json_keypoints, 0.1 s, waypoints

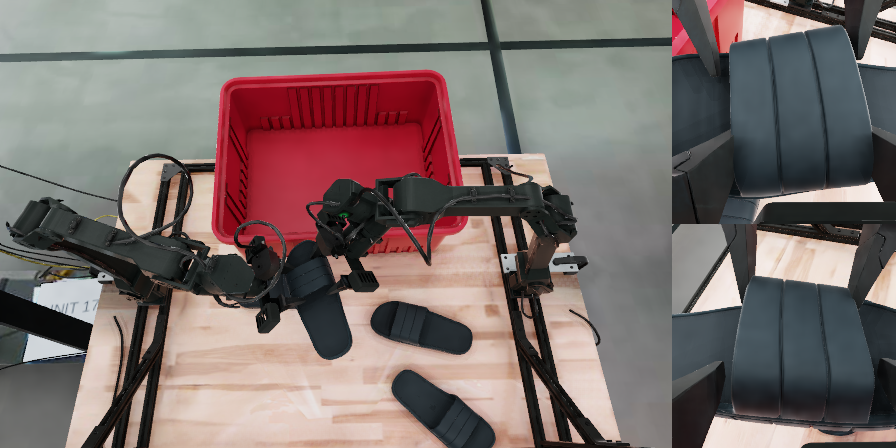R -36 27 257, -36 61 -70, 92 38 -13, 80. L -58 82 249, 10 -81 -58, -96 -24 17, 62. Camera -299 1 1033, 43 0 -90, -2 -100 -1
{"right": {"points": [6.9, -46.6, 341.8, -81.5, 8.3, 263.9, 9.9, 45.9, 250.5]}, "left": {"points": [-70.5, 178.6, 318.2, -97.6, 71.7, 255.5, -18.8, 91.4, 241.9]}}

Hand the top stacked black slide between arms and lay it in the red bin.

{"right": {"points": [6.6, -45.0, 339.1, -82.4, 9.2, 261.5, 8.8, 47.4, 247.8]}, "left": {"points": [-70.0, 178.7, 318.4, -77.6, 76.4, 252.8, -37.9, 86.3, 245.9]}}
